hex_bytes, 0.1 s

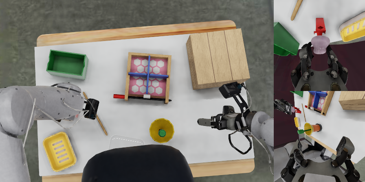R 236 1155 112, -65 73 22, 75 60 28, 120. L -274 1262 154, -27 96 5, -21 -1 -98, 46. Camera 1345, 0 99 17, 100 0 0

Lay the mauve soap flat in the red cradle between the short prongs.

80080080080080080000081F7FD867800800800BD7
